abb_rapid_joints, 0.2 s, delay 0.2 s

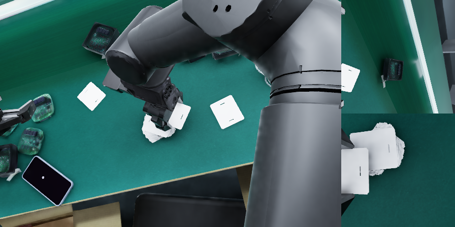R joints 81 -171 -54 -93 -116 52 -19, 349 -26 56, 1 -1 -100, 93 -36 1, 64. L joints 26 18 31 -150 15 68 -29, 357 339 186, 79 -19 -59, -23 -97 0, 107. Camera 156 -200 730, 27 25 -93, 7 -97 -24
T_ROB_R: MoveAbsJ [80.7,-171.3,-53.8,-93.3,-115.6,52.1,-18.5], vmax, fine, tool0;
T_ROB_R: g_MoveTo 64.3;
T_ROB_L: MoveAbsJ [25.9,17.9,30.7,-150.0,15.1,67.8,-28.8], vmax, fine, tool0;
T_ROB_L: g_MoveTo 106.6;

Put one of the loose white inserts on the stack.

T_ROB_R: MoveAbsJ [86.7,-177.5,-57.2,-88.2,-112.5,54.1,-18.8], vmax, fine, tool0;
T_ROB_R: g_MoveTo 57.4;
